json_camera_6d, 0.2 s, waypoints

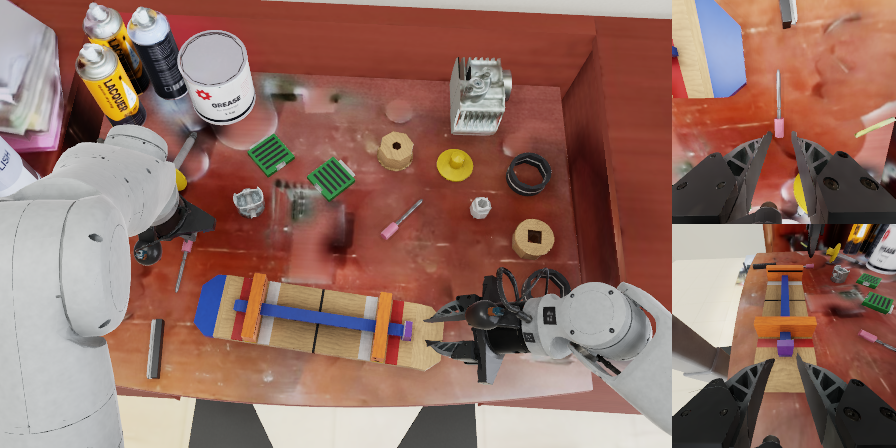R 140 159 910, -72 16 67, 15 -91 38, 34. L -249 21 987, 1 31 95, -99 -14 6, 30. Camera 972, 0 -38 -93
{"right": {"position": [0.140, 0.159, 0.910], "rotation": [-0.675, -0.379, -0.633, 0.154, -0.911, 0.381], "gripper": 0.034}, "left": {"position": [-0.249, 0.021, 0.987], "rotation": [-0.155, 0.938, -0.309, -0.988, -0.145, 0.056], "gripper": 0.030}}

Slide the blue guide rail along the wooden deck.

{"right": {"position": [0.134, 0.154, 0.908], "rotation": [-0.681, -0.377, -0.628, 0.162, -0.914, 0.373], "gripper": 0.034}, "left": {"position": [-0.249, 0.020, 0.987], "rotation": [-0.155, 0.938, -0.309, -0.988, -0.145, 0.057], "gripper": 0.031}}
